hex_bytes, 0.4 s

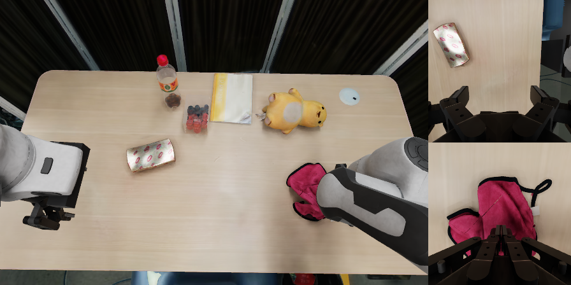R 355 704 128, 1 100 0, 5 0 -100, 1. L -272 483 87, -2 100 -1, -5 -1 -100, 85. Camera 788, 1 93 37, 100 -1 0

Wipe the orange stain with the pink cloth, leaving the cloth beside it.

7F87FB56F80B8037F358B800800800800800800004
